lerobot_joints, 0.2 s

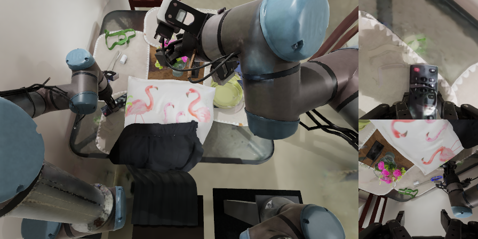R joints 113 -103 113 -147 -73 -14, 418 39 416, 54 54 -64, -71 71 0, 64. L joints -79 -101 -129 -40 91 63, 448 323 19, 0 0 -100, 78 63 0, 46. Camera 74 5 760, 39 1 -92, 3 -100 0
{"right_j1.pos": 113.4, "right_j2.pos": -103.2, "right_j3.pos": 113.0, "right_j4.pos": -147.0, "right_j5.pos": -73.4, "right_j6.pos": -13.7, "right_grip.pos": 73, "left_j1.pos": -78.9, "left_j2.pos": -100.7, "left_j3.pos": -129.3, "left_j4.pos": -40.1, "left_j5.pos": 90.6, "left_j6.pos": 63.0, "left_grip.pos": 52}

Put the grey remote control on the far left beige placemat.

{"right_j1.pos": 113.4, "right_j2.pos": -103.2, "right_j3.pos": 113.0, "right_j4.pos": -147.0, "right_j5.pos": -73.4, "right_j6.pos": -13.7, "right_grip.pos": 73, "left_j1.pos": -78.1, "left_j2.pos": -99.7, "left_j3.pos": -128.6, "left_j4.pos": -42.9, "left_j5.pos": 92.9, "left_j6.pos": 63.8, "left_grip.pos": 7}
